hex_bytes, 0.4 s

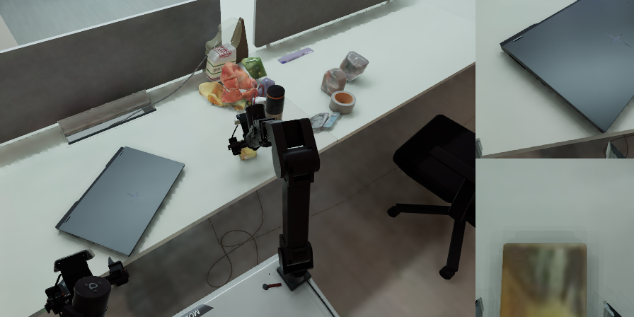R 35 812 758, -20 84 51, 94 2 35, 78. L -354 729 276, -36 47 80, 91 1 41, 88. Camera 852, 0 76 65, 100 0 0

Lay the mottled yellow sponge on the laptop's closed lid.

7BC7FF8998008008001A780080080080080080003A
